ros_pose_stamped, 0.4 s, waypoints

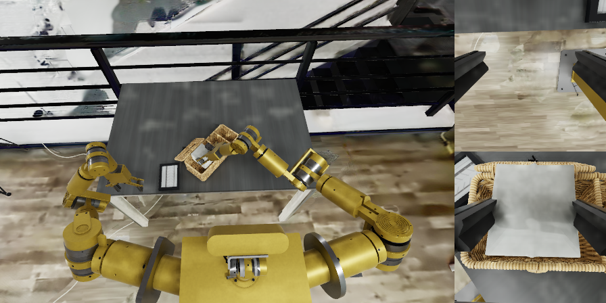R 527 142 112, 38 45 -81, 75 -66 -1, 75. L 341 484 111, -2 1 -100, -3 -100 -1, 91. Camera -94 43 1217, 50 -2 -87, -3 -100 0
right_pose: {position: {x: 0.5266, y: 0.1423, z: 0.1117}, orientation: {x: -0.866, y: -0.393, z: -0.279, w: 0.131}}
right_gripper: {position: 0.0750}
left_pose: {position: {x: 0.3412, y: 0.4844, z: 0.1107}, orientation: {x: -1.000, y: 0.012, z: 0.011, w: 0.004}}
left_gripper: {position: 0.0910}

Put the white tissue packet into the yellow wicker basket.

right_pose: {position: {x: 0.5242, y: 0.1412, z: 0.0608}, orientation: {x: -0.867, y: -0.394, z: -0.279, w: 0.127}}
right_gripper: {position: 0.0348}
